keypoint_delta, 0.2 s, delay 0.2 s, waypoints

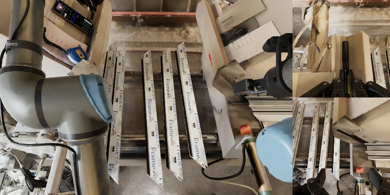R 305 458 368, -3 88 47, 100 1 3, 87. L -219 492 850, -1 92 39, 100 0 1, 13. Camera 975, 1 80 60, 100 -2 0

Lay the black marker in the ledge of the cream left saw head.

L500502502487500500513500500
